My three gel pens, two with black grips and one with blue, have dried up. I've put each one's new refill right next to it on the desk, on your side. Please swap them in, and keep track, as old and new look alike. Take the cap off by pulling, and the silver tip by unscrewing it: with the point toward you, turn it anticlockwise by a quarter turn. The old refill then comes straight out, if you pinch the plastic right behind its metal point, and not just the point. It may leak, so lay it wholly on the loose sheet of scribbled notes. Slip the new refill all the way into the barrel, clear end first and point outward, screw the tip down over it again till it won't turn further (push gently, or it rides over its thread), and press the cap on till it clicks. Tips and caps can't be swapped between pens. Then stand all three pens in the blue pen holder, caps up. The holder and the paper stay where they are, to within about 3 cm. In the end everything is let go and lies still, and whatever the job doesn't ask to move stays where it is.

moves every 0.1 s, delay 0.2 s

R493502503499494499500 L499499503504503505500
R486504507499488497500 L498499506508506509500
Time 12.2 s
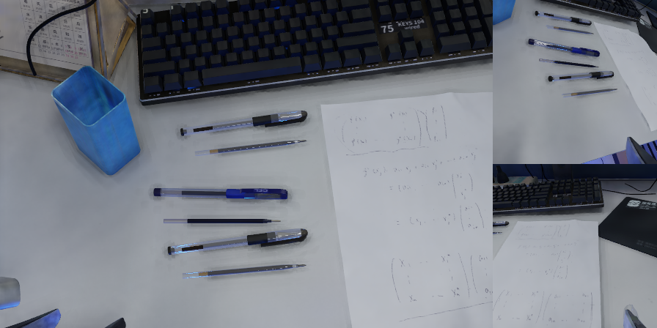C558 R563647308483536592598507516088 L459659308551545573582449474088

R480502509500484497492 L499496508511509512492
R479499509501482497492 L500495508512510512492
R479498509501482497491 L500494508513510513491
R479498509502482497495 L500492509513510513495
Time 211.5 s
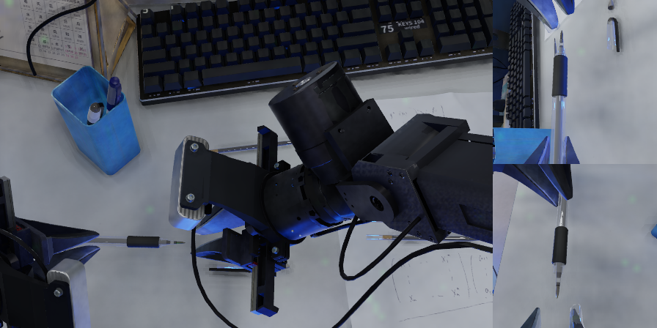C558 R483655321426567502502499600020 L462654327564548560500578438010

hold
hold
R492501501500501499493
R484503501500501499493
R486503500
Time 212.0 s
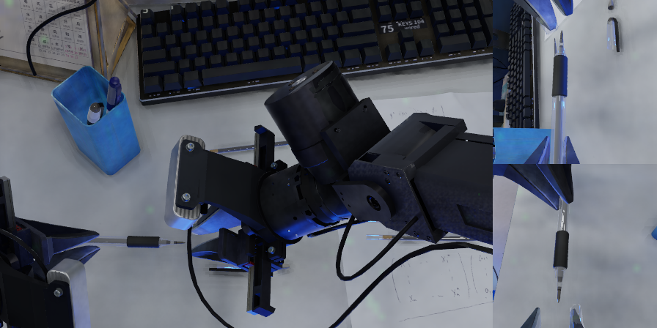C558 R482655321426567502502499600019 L462654327564548560500578438010

R494502501
R499500503
hold
hold
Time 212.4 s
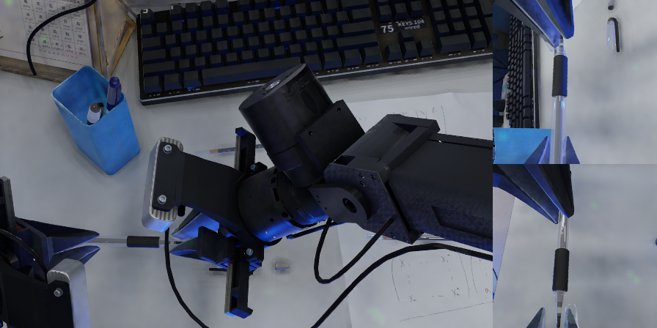C558 R478655321427568502502499600014 L462654327564548560500578438010

hold
hold
R500500501501500500487
R500500500500500500487
hold
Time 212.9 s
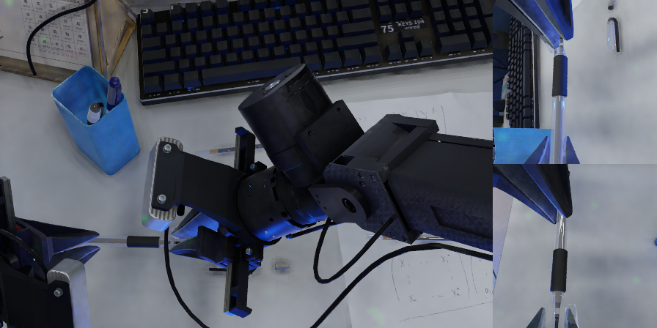C558 R478655321427568503503499600009 L462654327564548560500578438010

hold
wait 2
R509500500
R519500499
R531500497
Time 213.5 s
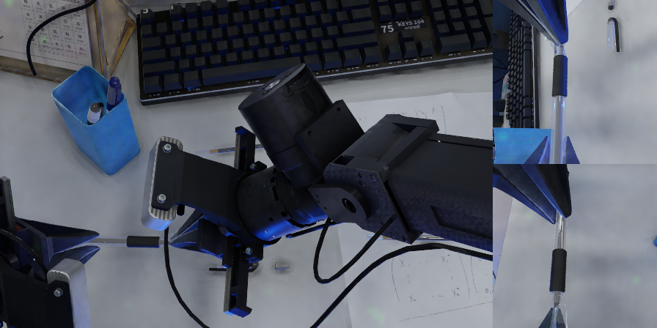C558 R478656321427568503503499600001 L462654327565548560500578438010

R537500497
R532500497
R532499497
R533499497
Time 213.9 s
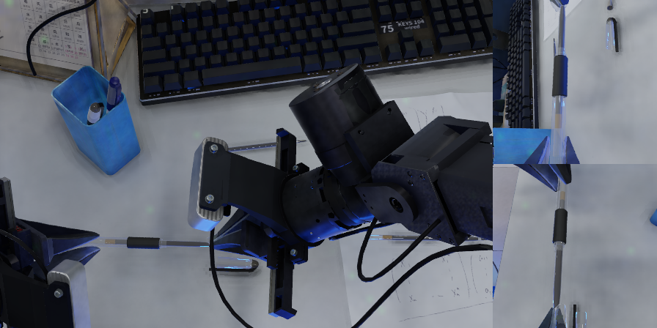C558 R489656321426568503504500600001 L462654327564548560500578438010

R531499496
R518499496
R514499496
R515499497
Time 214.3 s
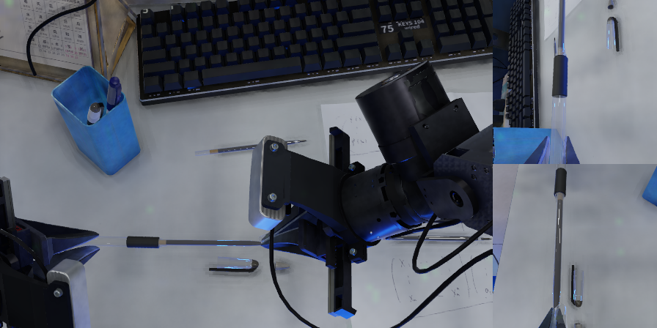C558 R500656321427568503504500600001 L462654327564548560500578438010

R515499496501499500500
R513500495
R511500496
R509499495
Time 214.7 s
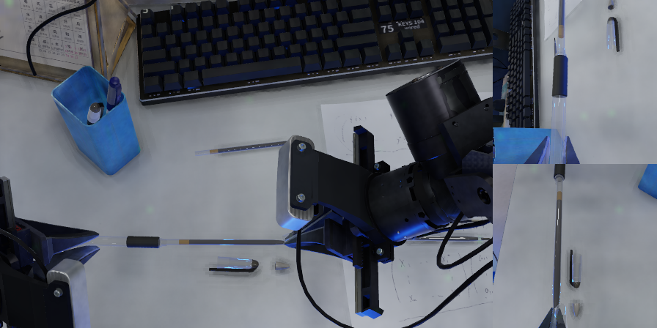C558 R505656321427568504504498600001 L462654327564548560500578438010

R508499495
R508499495
R508500495
R505499495
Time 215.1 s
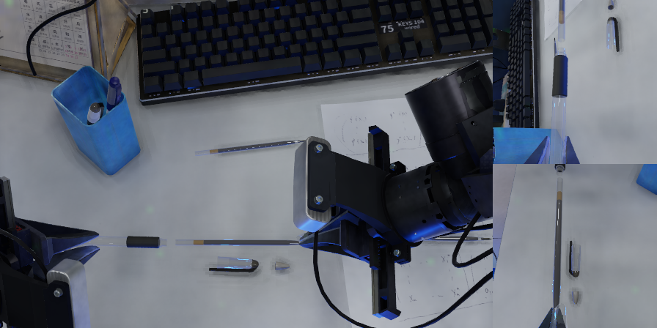C558 R508656321427568504504498600001 L462654327564548560500578438010

R502499495
R501499495
R500499495
R500499495
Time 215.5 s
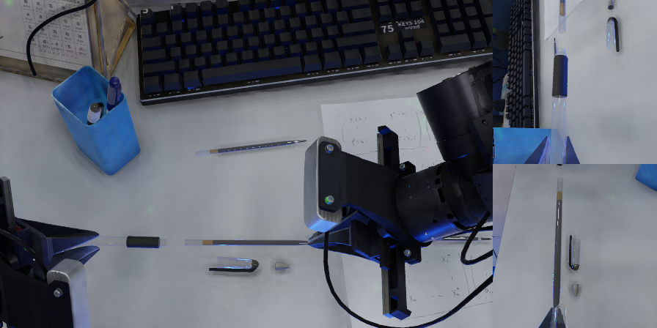C558 R510656321427568504504498600001 L462654327564548560500578438010

R500499495
R501499497
hold
hold
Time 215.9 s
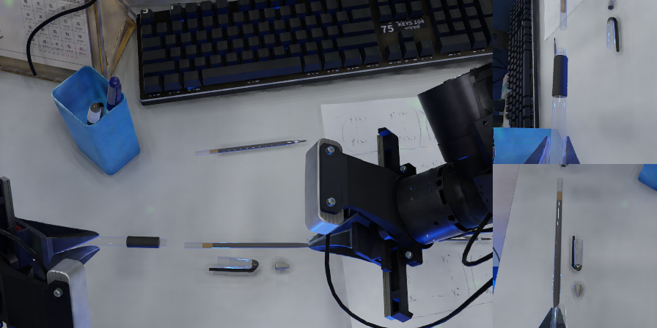C558 R510655320427568503503498600001 L462654327564548560500578438010

hold
hold
R513504506
R526507513
R530510515
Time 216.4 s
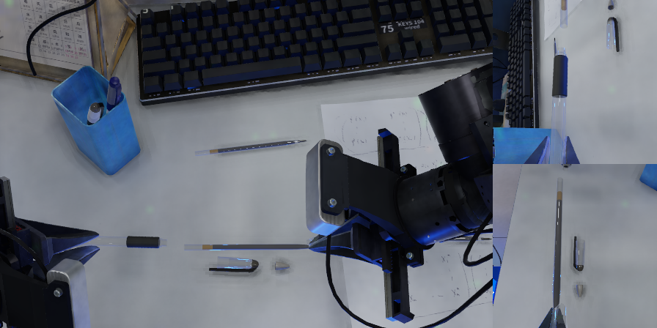C558 R511655320426567503503498600001 L462654327564548560500578438010

R529510514
R530509515500498500500
R529509514
R530510514
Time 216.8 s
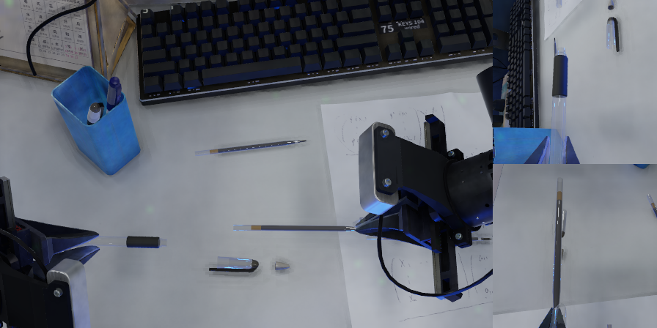C558 R522658326426568504504499600001 L462654327564548560500578438010

R531510514
R531510514
R530512515
R529514515
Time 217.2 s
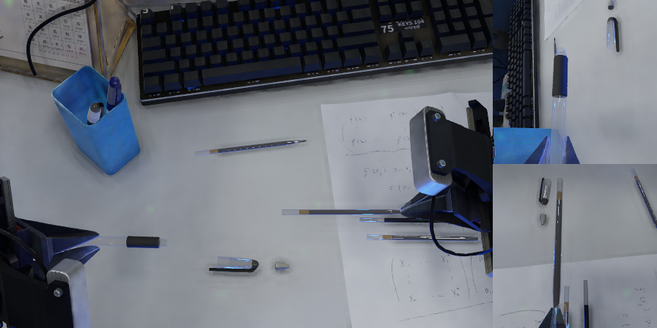C558 R534662332426568504503498600001 L462654327564548560500578438010

R527515513499499500500
R526517513499501499500
R525519514
R522518513499501499500
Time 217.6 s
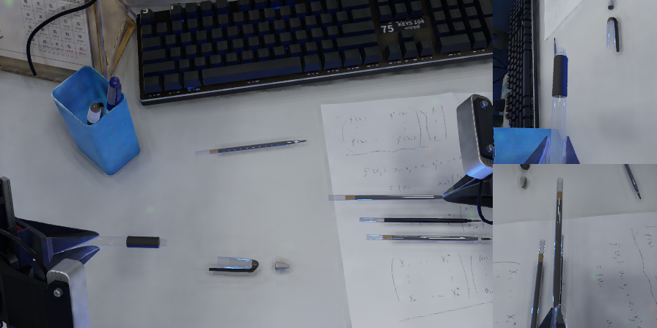C558 R546667339427568504503498600001 L462654327564548560500578438010

R514516507
R507515503
R503512500
R501508500
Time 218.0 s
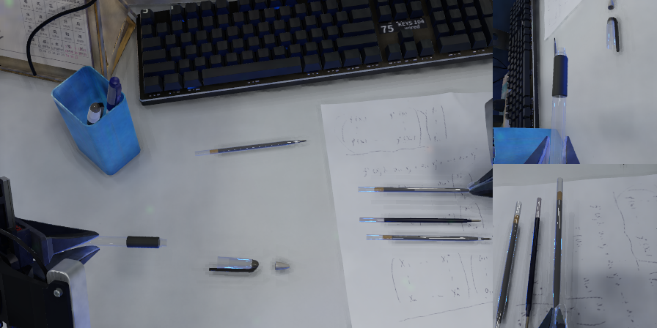C558 R553673343427568505505498600001 L462654327564548560500578438010

R500504500500500500518
R500504499499500500518
R499503498499500500512
R499503498
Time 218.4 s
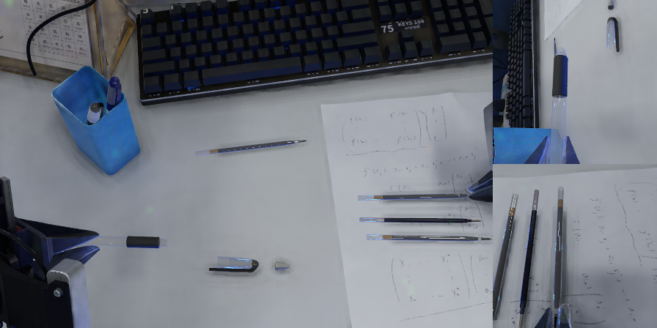C558 R553674343427568505505498600011 L462654327564548560500578438010

R500503498
R500502499
hold
R499486500
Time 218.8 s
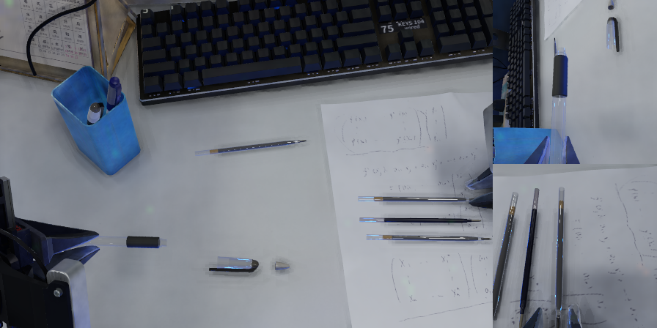C558 R553675343427568505505498600017 L462654327564548560500578438010

R498471502500500499500
R499472502
R486485507501498497500
R473497508500497495500
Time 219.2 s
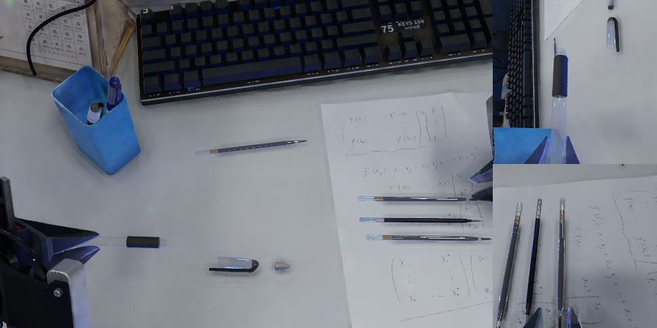C558 R553670344427568505505498600017 L462654327564548560500578438010

R467499510501497495500
R468500513501498494500
R468501515502498494500
R470501515502499494500
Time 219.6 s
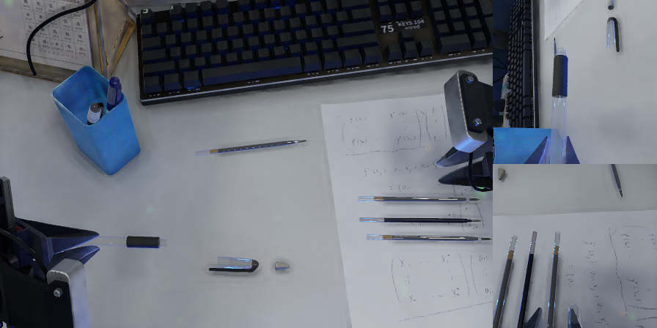C558 R543667346430571502499497600017 L462654327564548560500578438010

R468500514502498495500
R467500515502498494500
R468500515502498494500
R468500514501498494500
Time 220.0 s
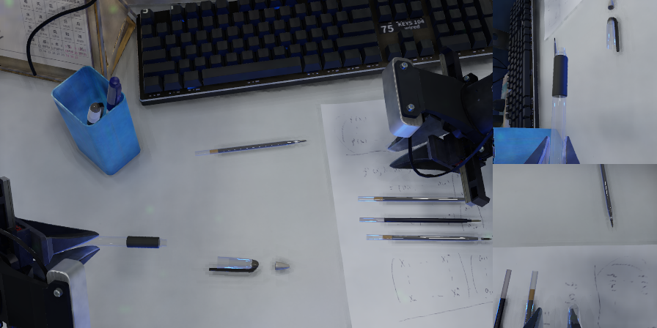C558 R531667351434575501495495600017 L462654327564548560500578438010

R468500513501498494500
R469500512501498495500
R468501512502499495500 L500500499
R469502512502499495500
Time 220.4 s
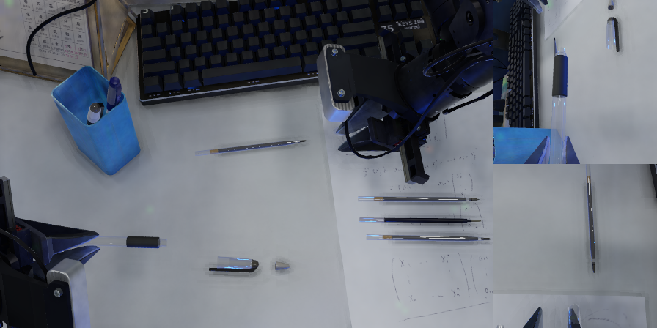C558 R517667357439579499490493599017 L462654327564548560500578438010

R471502511501499495500
R481501507501499496500
R487504504500500497500
R488506504
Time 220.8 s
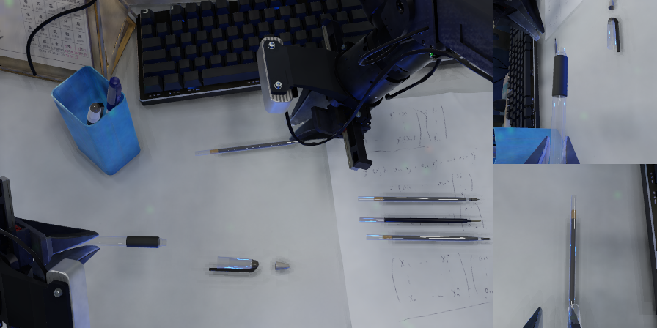C558 R505668360443582499487492599017 L462653327564548560500578438010

R488507504
R488505503
R490502504 L500500500
R492502505
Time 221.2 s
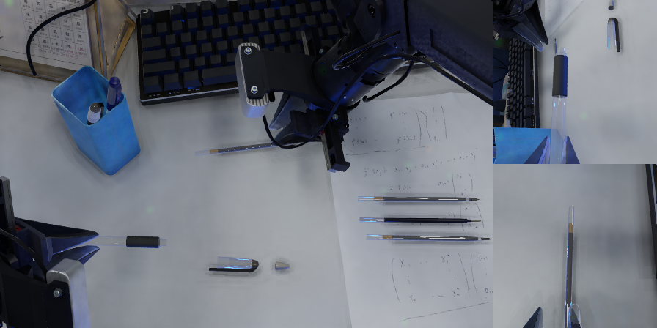C558 R500671361444583497486494599017 L462653327564548560500578438010

R493502505
R493502504
R492501504
R493500505
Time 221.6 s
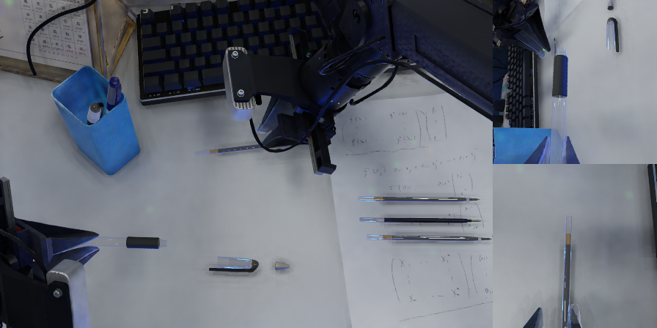C558 R498672361444583497486494599017 L462653327564548560500578438010

R496499505
R499499504
R500499504
R500498504
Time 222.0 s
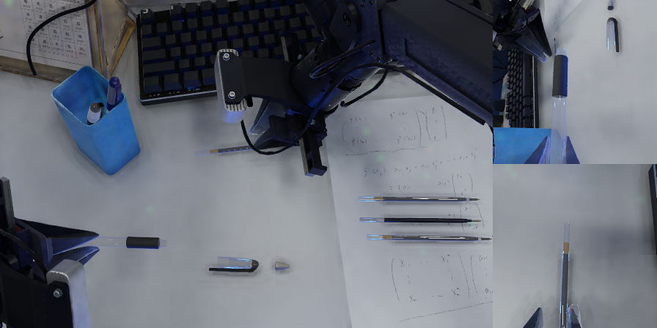C558 R496673361444583497486494599017 L462653327564548560500578438010

R500498503
R500499502
R500499501
hold
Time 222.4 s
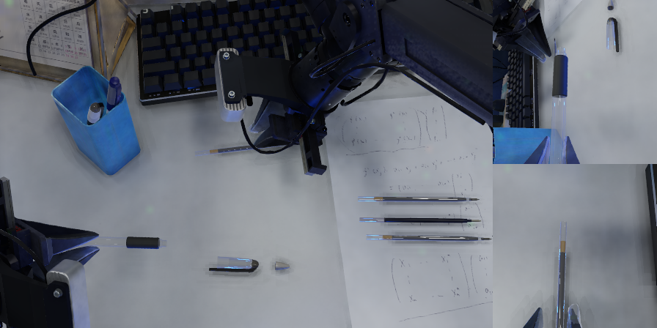C558 R496673362444583498487493599017 L462653327564548560500578437010

hold
hold
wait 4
R500498501
R499505501
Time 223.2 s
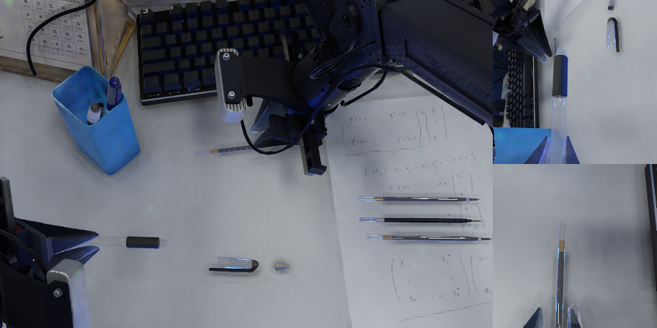C558 R496673362445583499487493599017 L462653327564548560500578438010

R498511501
R499515501
R499518499
R500515499
R500511499
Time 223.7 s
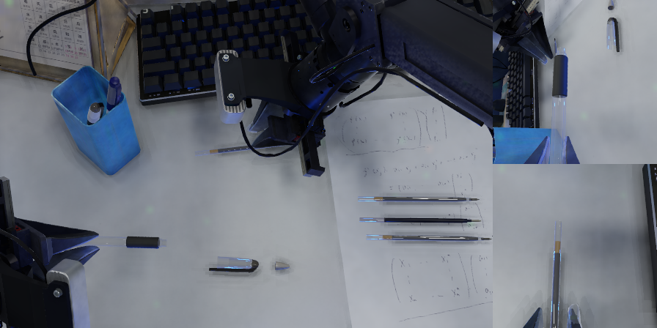C558 R496675362444583500487491599017 L462653327564548560500578438010

R500507499
R500507499
R500507499
R500506499
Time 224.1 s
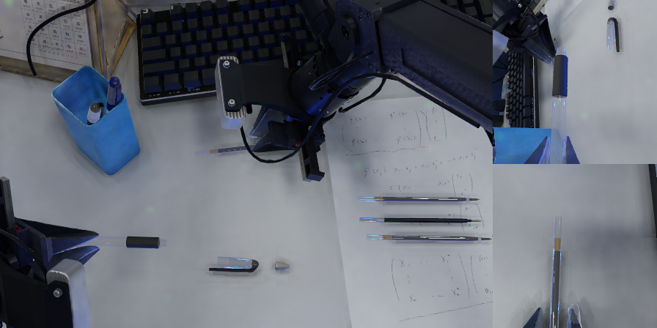C558 R496677362444583500487491599017 L462653327564548560500578438010

R500504499
R500503500
R500503500500500499483
R500502499500500499483
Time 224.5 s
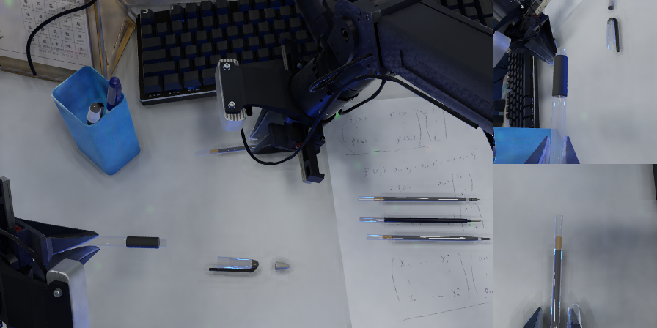C558 R496678362444583499487492599017 L462653327564548560500578438010

R501502499500500499494
R501502500
R501502500
R501502500
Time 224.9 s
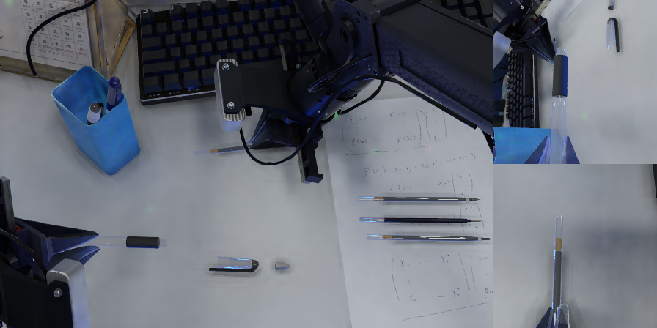C558 R495678362444583499487492599003 L462653327564548560500578438010

R503486492
R504470485500502499497
R504467474499503499497
R501467470500503502497
R501476470500503503497
R502478470500504503497
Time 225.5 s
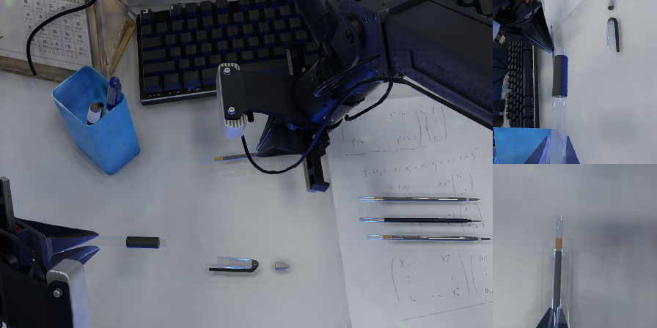C558 R497672355447585499489494599003 L462653327564548560500578438010

R502476470500505504497
R501476472500504504497
R500477472500504504497
R502478470500504503497
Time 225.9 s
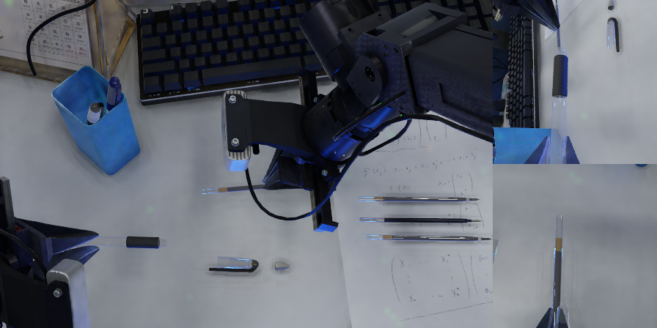C558 R499666342447585500493496600003 L462653327564548560500578438010

R501478470500504503497
R501479473500504503497
R501482477499503503497
R500484480499503503497
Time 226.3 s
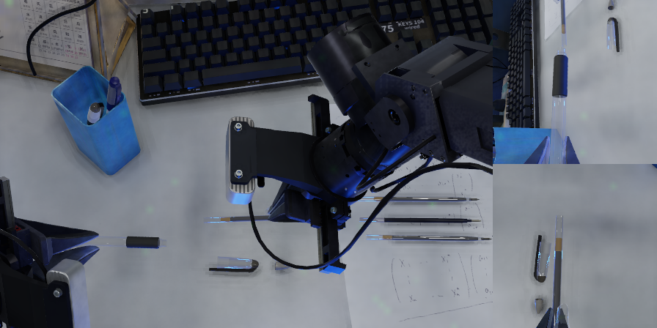C558 R501661330447585501498497600003 L462653327564548560500578438010

R499485484500502503497
R499487487500502503497
R499489493500501503497
R494491497
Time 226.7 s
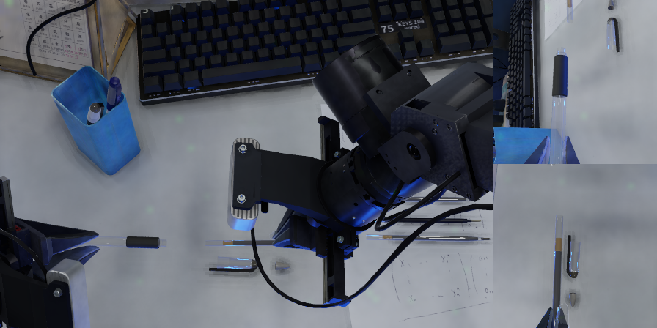C558 R502657322447585502501499600003 L462653327564548560500578438010

R491493500
R489493500
R489494502
R489494502
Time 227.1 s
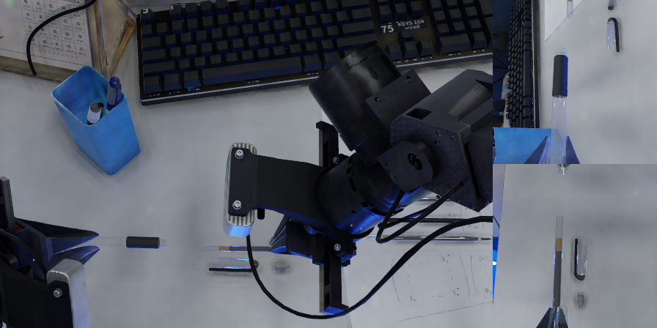C558 R501656320447585502502499600003 L462653327564548560500578438010

R489494502
R492494502
R494494501
R496494502
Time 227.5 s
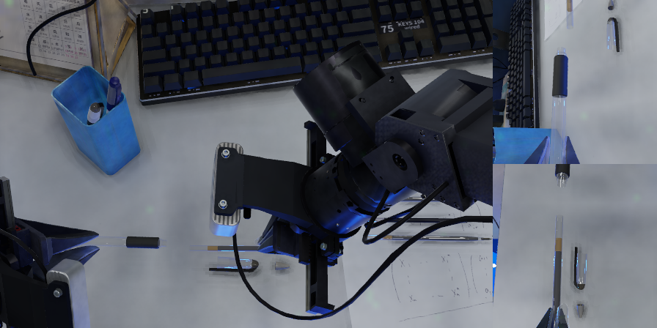C558 R498656320447585502502499600003 L462653327564548560500578438010

R496494502
R496493502
R496494502
R497495501
R498496500
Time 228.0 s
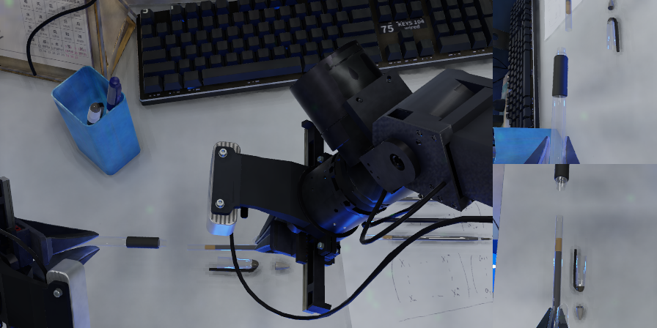C558 R498656321447585502502499600003 L462653327564548560500578438010

R499497500
R499498500
hold
hold
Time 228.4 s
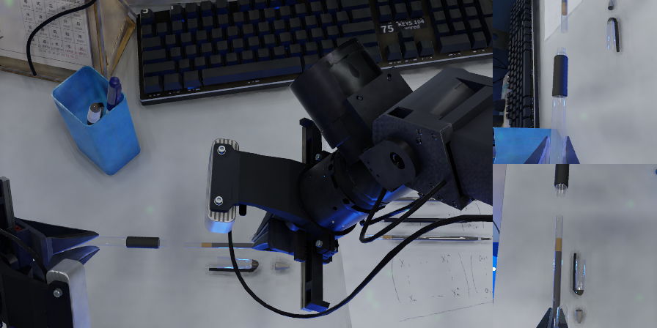C558 R497655321445584502502499600003 L462653327564548560500578438010

R497499500
R495499500
R493500499
R492502499
R493504499
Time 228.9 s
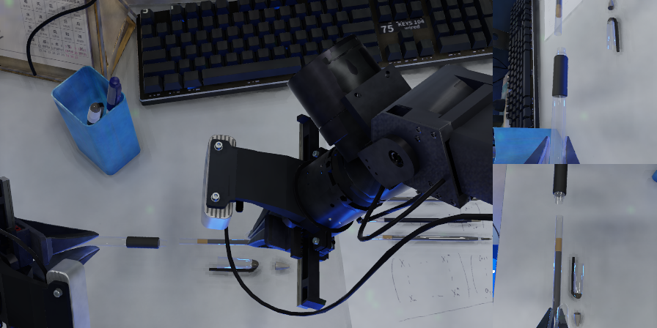C558 R496654321444583503502498600003 L462653327564548560500578438010

R495504500
R497504501
R498504501
R498504501
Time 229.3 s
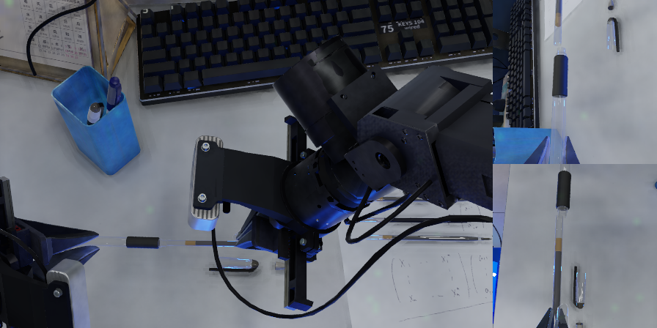C558 R493654321444583502502499600003 L462653327564548560500578438010

R498504500
R499504500
R500504500
R501504501
